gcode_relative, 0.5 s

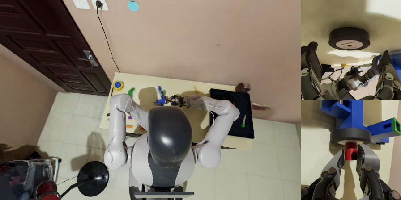R 457 -107 44, 24 83 -50, 74 18 65, 20. L 273 -47 39, 35 -34 -87, 69 72 -1, 94. Camera 26 56 1227, 34 1 -94, -1 -100 -1

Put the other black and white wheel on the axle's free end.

T1 G91 G1 X0.0 Y0.0 Z0.0 A0.0 B0.0 C0.0 S0.0
T2 G91 G1 X2.4 Y-2.5 Z-13.9 A0.0 B-0.1 C0.1 S94.1
